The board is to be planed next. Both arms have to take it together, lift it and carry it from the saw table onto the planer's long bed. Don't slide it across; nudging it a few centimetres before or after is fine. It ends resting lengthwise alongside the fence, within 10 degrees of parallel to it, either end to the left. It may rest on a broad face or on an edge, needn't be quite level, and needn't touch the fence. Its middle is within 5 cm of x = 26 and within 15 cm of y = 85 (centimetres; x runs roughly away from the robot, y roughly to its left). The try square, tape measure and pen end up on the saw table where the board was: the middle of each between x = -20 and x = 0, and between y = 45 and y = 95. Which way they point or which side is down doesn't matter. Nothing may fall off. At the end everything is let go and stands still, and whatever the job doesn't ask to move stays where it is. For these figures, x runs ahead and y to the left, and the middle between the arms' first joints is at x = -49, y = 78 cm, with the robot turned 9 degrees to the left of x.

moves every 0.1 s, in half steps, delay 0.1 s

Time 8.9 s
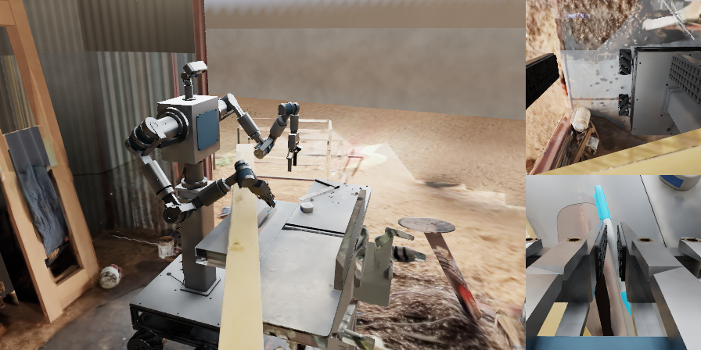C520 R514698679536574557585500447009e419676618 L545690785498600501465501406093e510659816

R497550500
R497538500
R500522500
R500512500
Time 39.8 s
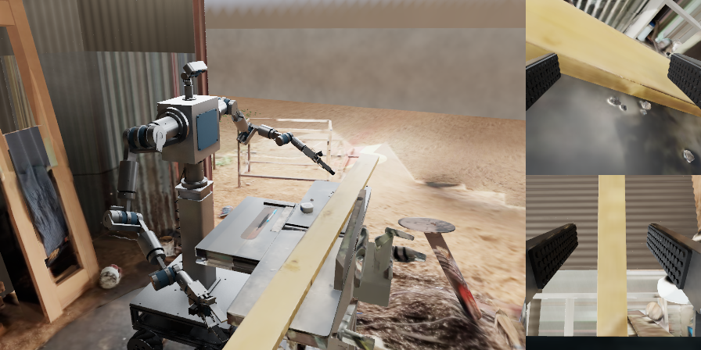C520 R475708480555500417501600501064e371680607 L602689768564544437460449424092e484648875

L448494388529532502500
L447496390527534501500
L445496388526534500500
L442496389526534500500
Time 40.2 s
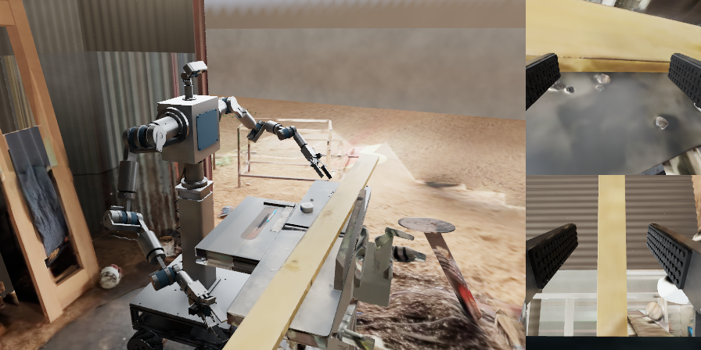C520 R475708480555500417501600501064e371680607 L590689744547559434441466427092e501642866

L442498389528538499500
L440496389530540498500
L438494391531540496500
L436494391534542496500
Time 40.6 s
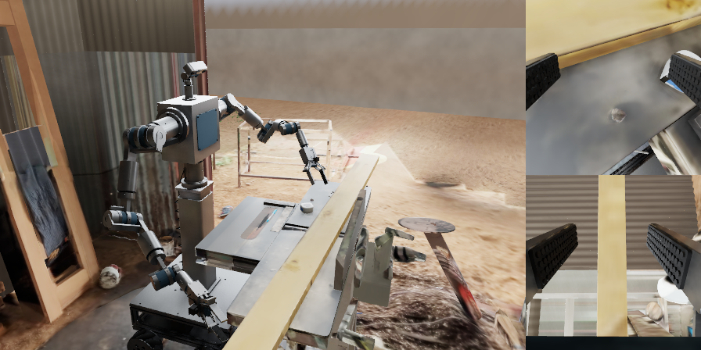C520 R475708480555500417501600501064e371680607 L577690721529573438422481441092e517639846

L434492390534544496500
L438490403532540495500e530486345
L444490416528536494500e510494351
L457494441520524498500
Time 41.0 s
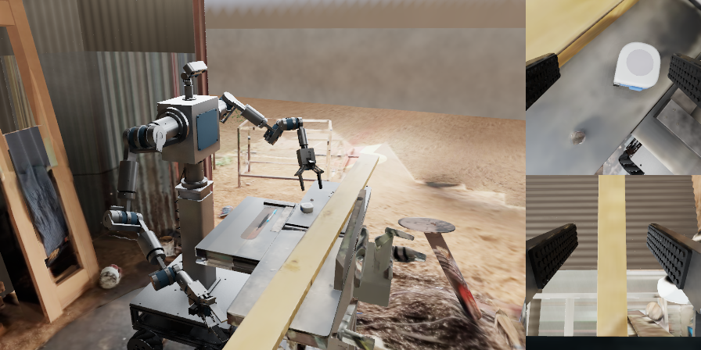C520 R475708480555500417501600501064e371680607 L563690701515586452407496465092e527633817

L474494462512514497500
L490498484507506498500e493508464
L497498495e491516483
hold
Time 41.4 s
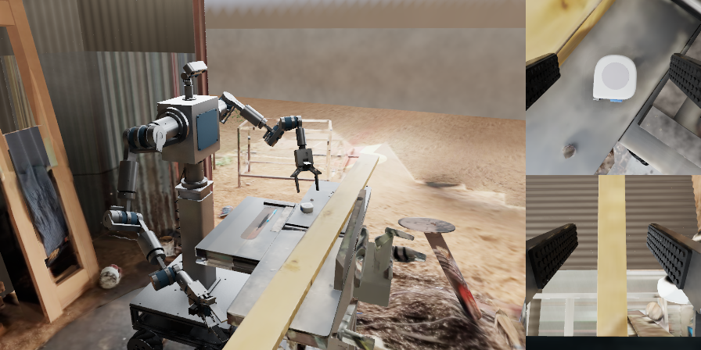C520 R475708480555500417501600501064e371680607 L558689693512590458404500474092e527632803

hold
hold
hold
hold
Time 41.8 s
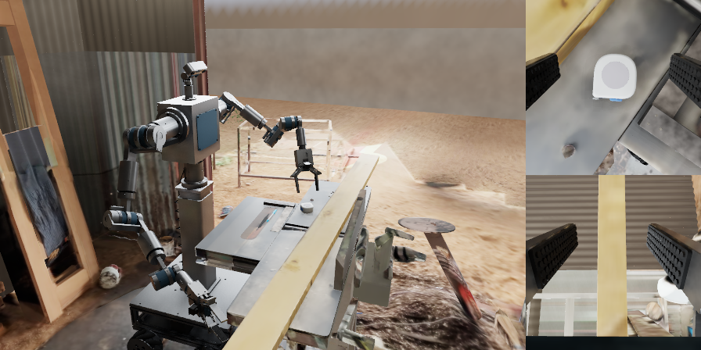C520 R475708480555500417501600501064e371680607 L558689694512590458404500473092e526633803

L500512500500502500500
L498522499500504500500
L497544500499506502500
L497560500500508500500e474554495
L499570502e469560491
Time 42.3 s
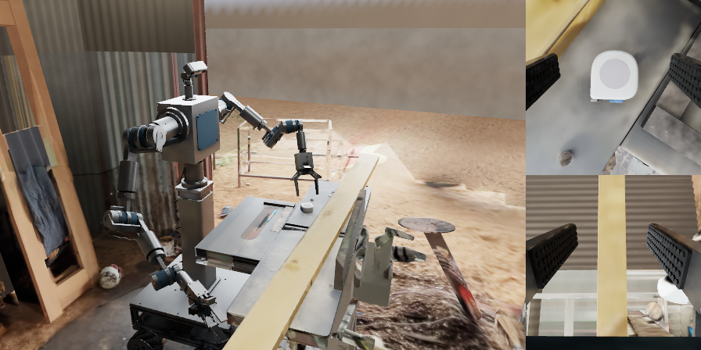C520 R475708480555500417501600501064e371680607 L558695694510590457403500477092e525636803

L494570498499502502500
L498554499
L500540500
L500524500e483524489
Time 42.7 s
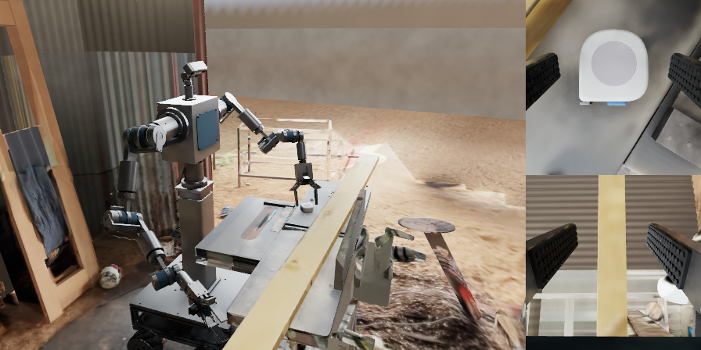C520 R475708480555500417501600501064e371680607 L558708694509590457402500479092e521645803

L499514502e484522488
L497506500
hold
hold
